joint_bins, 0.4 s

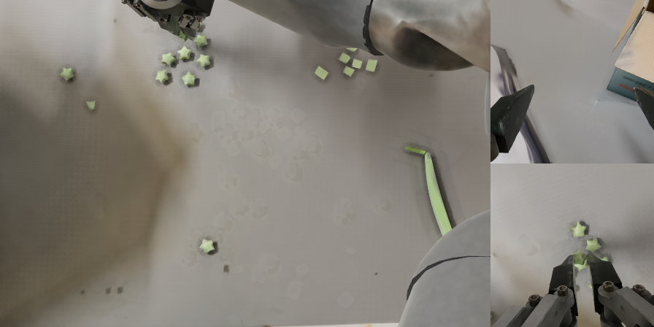R joints 1 68 -61 72 150 -19 70, 475 -57 31, -1 -1 -100, -25 -97 1, 15. L joints 103 -46 -87 -86 -25 11 74, 289 580 254, 71 -39 -59, -47 -88 1, 88. Camera 146 -197 857, 21 8 -97, 3 -100 -8

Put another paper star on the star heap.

127 135 128 118 127 126 125 38 128 128 128 128 128 128 128 255
